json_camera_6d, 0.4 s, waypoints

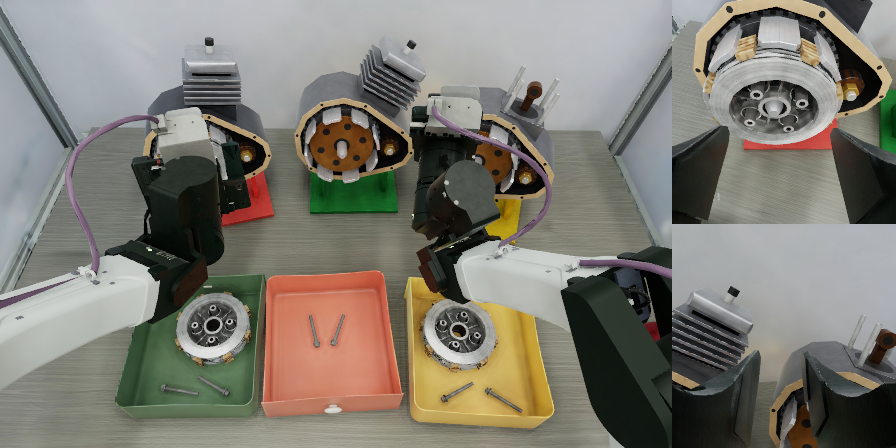R 156 -166 668, 15 -95 29, 98 10 -19, 32. L -203 -68 704, -24 -64 73, 97 -20 15, 84. Camera 709, 0 -60 -80
{"right": {"position": [0.156, -0.166, 0.668], "rotation": [-0.153, -0.311, -0.938, 0.976, 0.099, -0.192], "gripper": 0.032}, "left": {"position": [-0.203, -0.068, 0.704], "rotation": [-0.049, -0.743, -0.667, 0.969, -0.197, 0.149], "gripper": 0.084}}

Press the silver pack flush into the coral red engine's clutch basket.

{"right": {"position": [0.157, -0.165, 0.668], "rotation": [-0.151, -0.314, -0.937, 0.977, 0.096, -0.190], "gripper": 0.032}, "left": {"position": [-0.209, -0.073, 0.711], "rotation": [-0.049, -0.746, -0.664, 0.968, -0.199, 0.153], "gripper": 0.085}}
